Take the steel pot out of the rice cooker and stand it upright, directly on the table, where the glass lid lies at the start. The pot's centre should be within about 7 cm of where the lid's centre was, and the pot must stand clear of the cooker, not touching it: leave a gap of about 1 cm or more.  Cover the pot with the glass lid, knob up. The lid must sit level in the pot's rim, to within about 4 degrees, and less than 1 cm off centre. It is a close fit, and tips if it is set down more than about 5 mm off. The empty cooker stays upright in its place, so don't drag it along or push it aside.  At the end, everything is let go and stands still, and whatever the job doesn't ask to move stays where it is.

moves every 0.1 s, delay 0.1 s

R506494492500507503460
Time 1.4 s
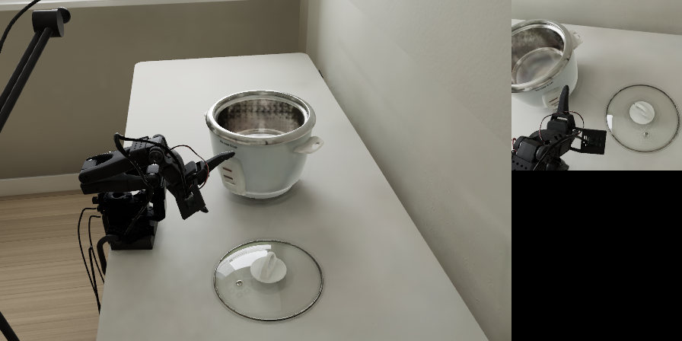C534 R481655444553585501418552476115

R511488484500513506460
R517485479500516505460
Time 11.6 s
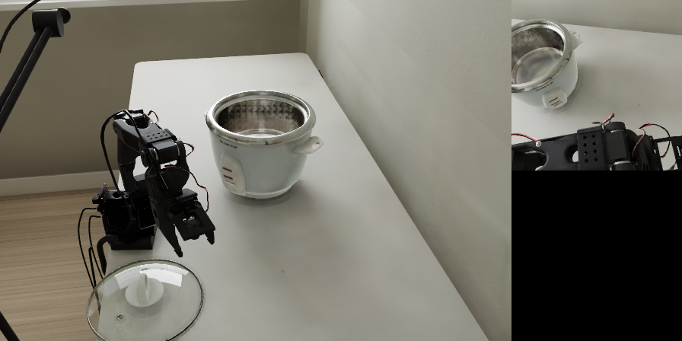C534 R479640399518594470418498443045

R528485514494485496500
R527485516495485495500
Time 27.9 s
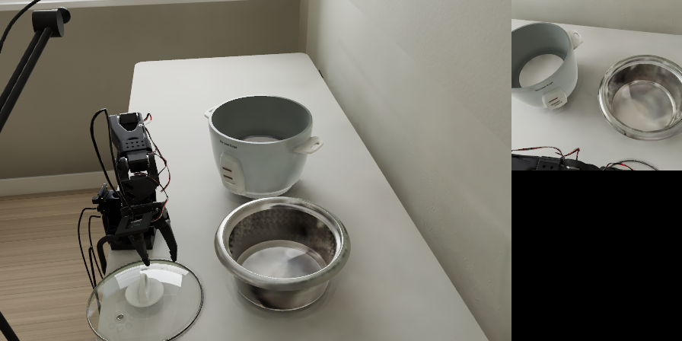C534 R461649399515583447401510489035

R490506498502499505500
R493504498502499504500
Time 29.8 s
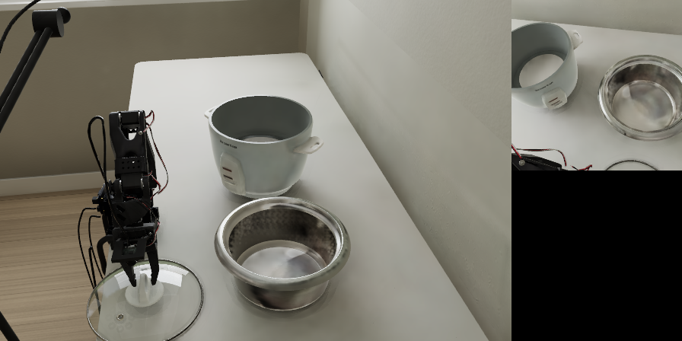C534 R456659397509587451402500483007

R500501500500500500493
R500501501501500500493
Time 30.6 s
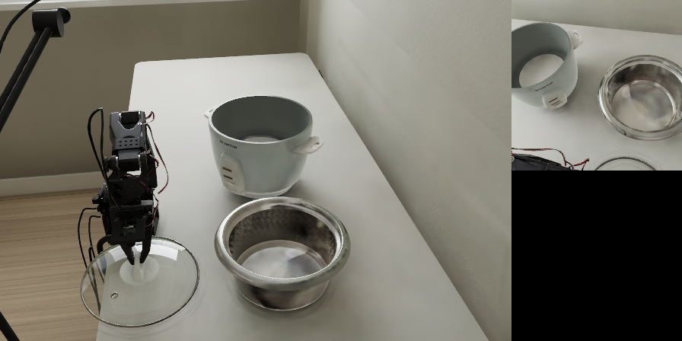C534 R456640399507590457402499482007

R509448492494496499493
R519465491494489499493
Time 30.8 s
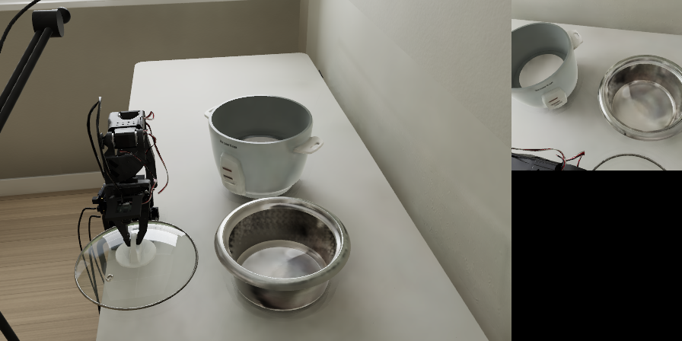C534 R457634398507591458402499480007

R528479491493484499493
R533490494496482500493
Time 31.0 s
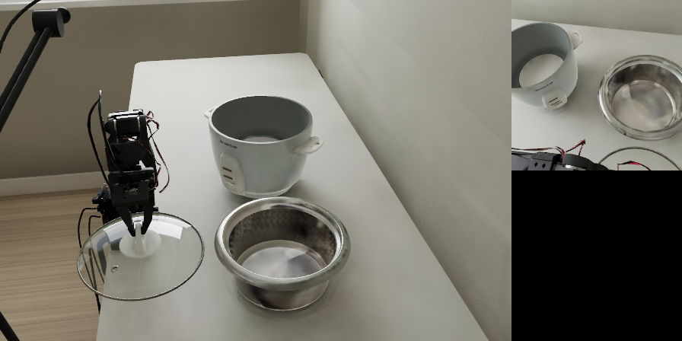C534 R463631396512590458405498470007

R534491495495482499493
R534492498494483499493
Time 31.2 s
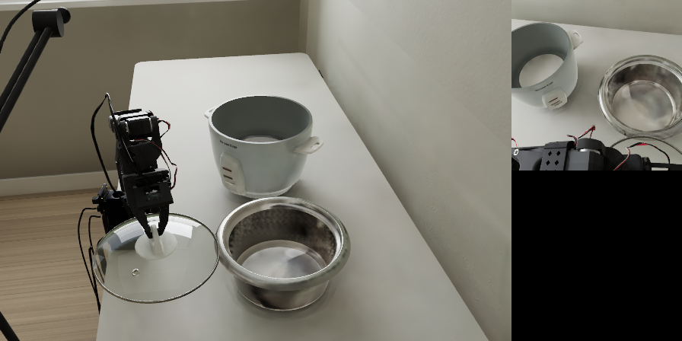C534 R470631396516591461409497458007

R534491499494483498493
R535491501494483498493
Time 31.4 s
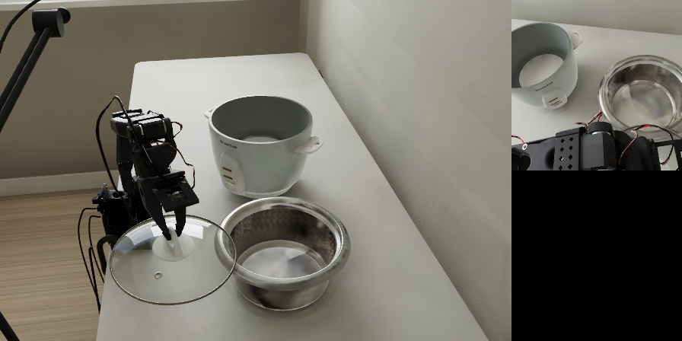C534 R476632396520591463415496447007

R534490503494484497493
R534489505494484497493
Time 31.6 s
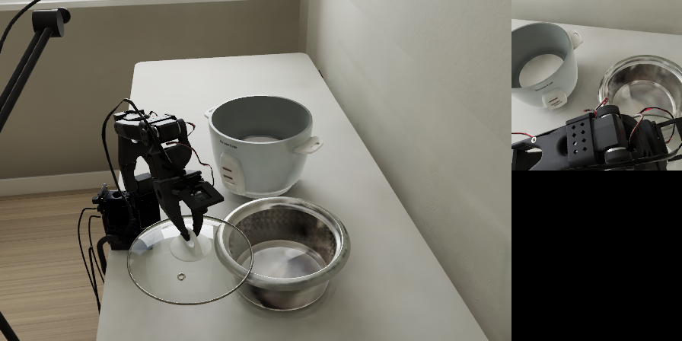C534 R483632397524591465422496437007

R534490507495484497493
R533489510495485496493
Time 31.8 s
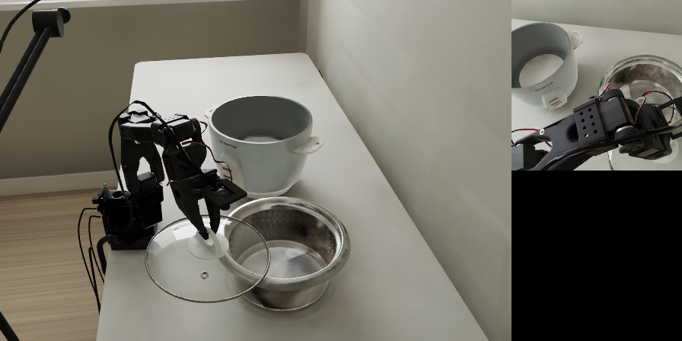C534 R491632399528590467432495427007

R531490512495485496493
R531490514495485496493
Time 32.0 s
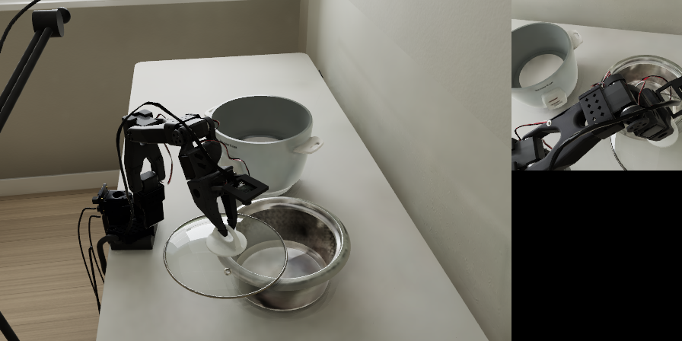C534 R498632402532590470440494420007

R530490516496485496493
R527489516496487496493
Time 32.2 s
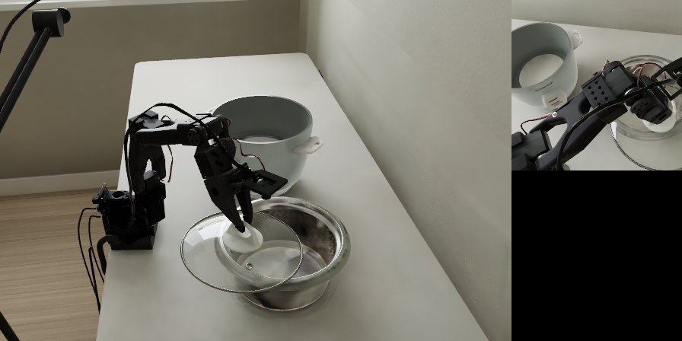C534 R502632405534590472447494416007

R522488515497489495493
R518488512497491495493
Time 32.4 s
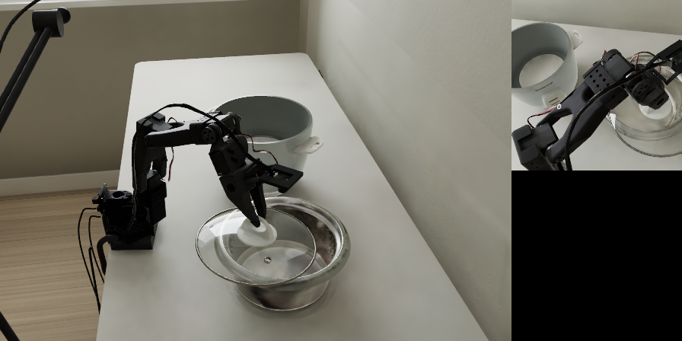C534 R507632408535590475453494412007

R510489506497495495493
R509488505497496495493
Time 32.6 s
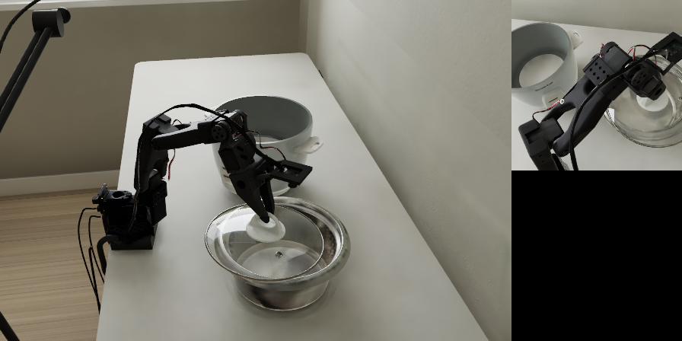C534 R509632410536590477457494410007

R509488507497495495493
R509489508497495495493
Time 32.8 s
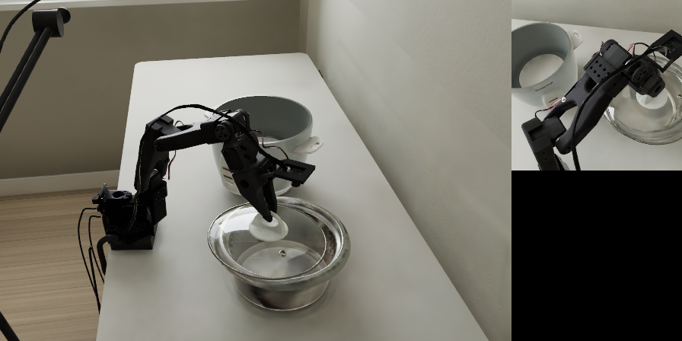C534 R510632411537590477459494409007

R508489507497495495493
R507490505497496495493
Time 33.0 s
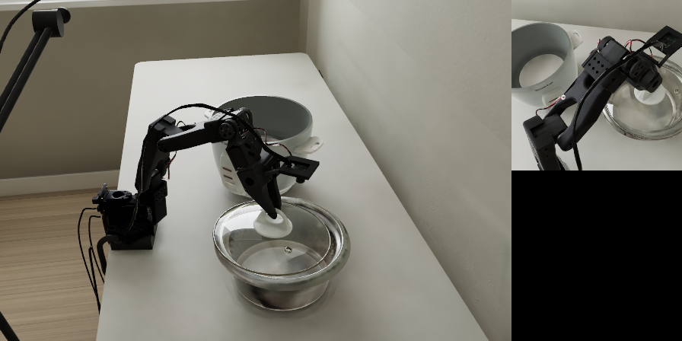C534 R512633412537590478462493408007

R507489505497496495493
R508489505498497495493
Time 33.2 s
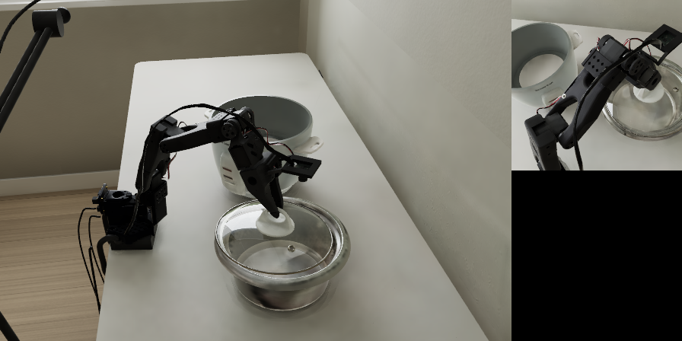C534 R513633413538590479464493407007

R507488505498497495493
R504488503498498495493
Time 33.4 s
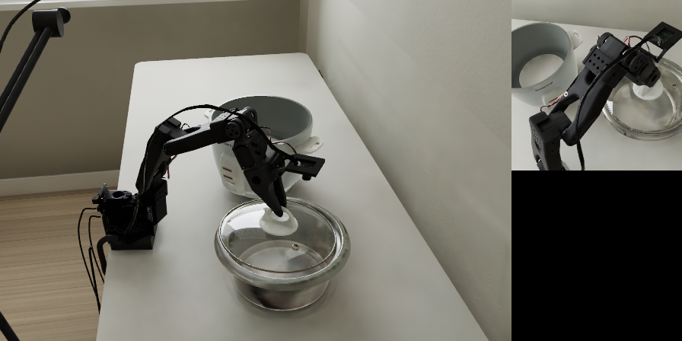C534 R514633414538590480466493406007

R502488501498499495493
R502489500498499495493
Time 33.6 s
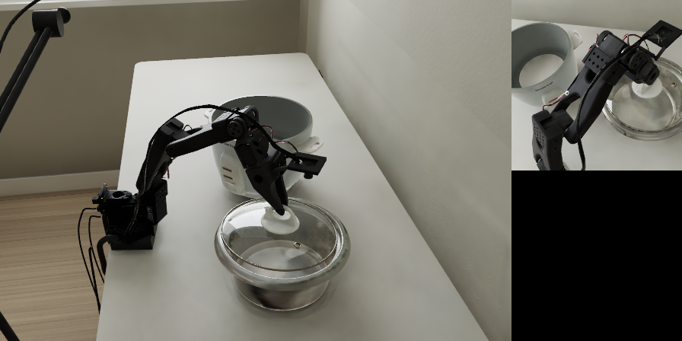C534 R514632415538590480466493406007

R502489500498500495493
R501489500498500494493
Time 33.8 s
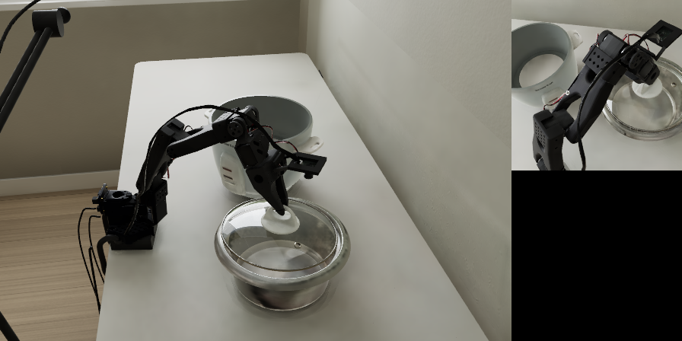C534 R514633414538590480466493406007

R501489500498500495493
R501490500498499496493
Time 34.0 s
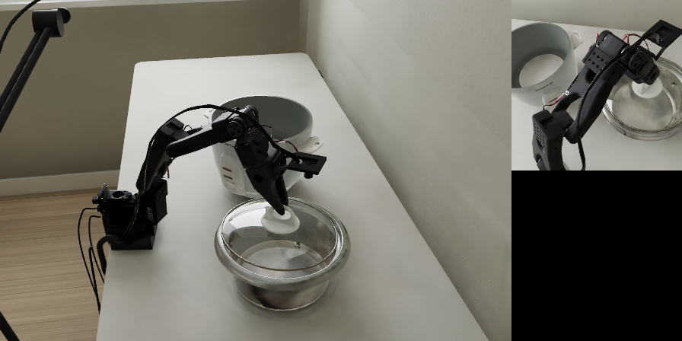C534 R514631414541589479466493406007

R501493500499500497493
hold
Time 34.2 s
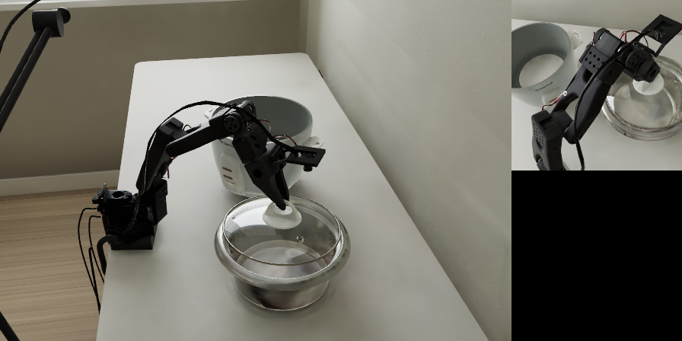C534 R514630414542588478466493406007

hold
hold
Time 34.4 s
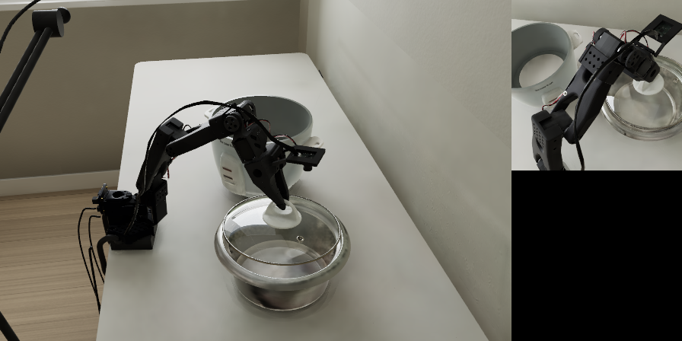C534 R514630414542588478466493406007

R500505500
R500510500501500501493
R500510500
